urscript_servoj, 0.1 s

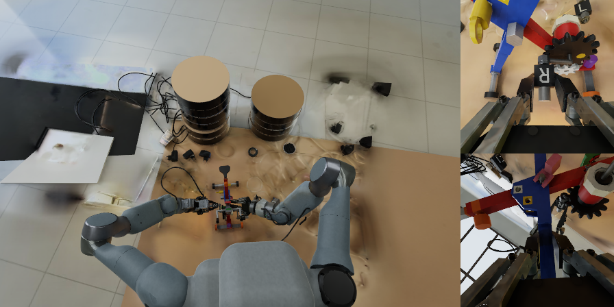R joints -158 -73 47 98 -148 -21 -48, 359 49 223, 29 85 -44, -80 -3 -60, 18. L joints 4 -36 85 -83 -35 -15 20, 371 124 130, 12 -70 -71, -99 -5 -12, 26. Camera 66 52 1517, 40 -2 -92, -5 -100 0
servoj([-2.7641, -1.2802, 0.8150, 1.7142, -2.5831, -0.3699, -0.8349]) # right
rq_move(210) # right
servoj([0.0757, -0.6341, 1.4920, -1.4477, -0.6103, -0.2561, 0.3409]) # left
rq_move(191) # left

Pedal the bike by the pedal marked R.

rq_move(255) # right
servoj([0.0600, -0.6040, 1.4916, -1.4991, -0.6047, -0.2436, 0.3434]) # left
rq_move(255) # left
